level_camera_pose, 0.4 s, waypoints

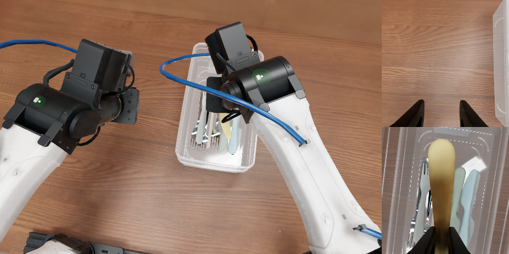R 80 543 244, -2 93 36, 100 3 -2, 13. L -141 528 233, 7 87 48, 99 0 -15, 32. Camera 754, 0 95 31, 100 0 0
R520636311498593536600503498013 L465632308507587548599500485032

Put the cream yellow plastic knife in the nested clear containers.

R520662312506593535599500485000
